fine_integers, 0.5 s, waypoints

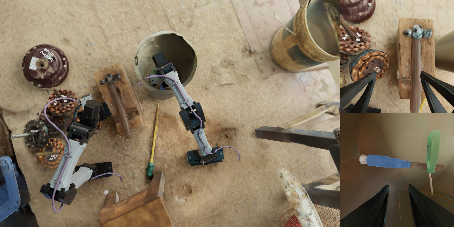R 437 -158 73, 1 -6 -100, 100 3 1, 38. L 313 201 226, 46 4 -89, 23 -97 8, 89. Camera 194 -124 1305, 5 -2 -100, -13 -99 1
43665,-15802,7252,21566,22213,-569,3784,31317,20080,22605,30072,3821,7332,8900

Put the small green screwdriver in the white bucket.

44924,-16121,26639,20793,21199,4922,3782,31321,20085,22610,30074,3820,7348,8960
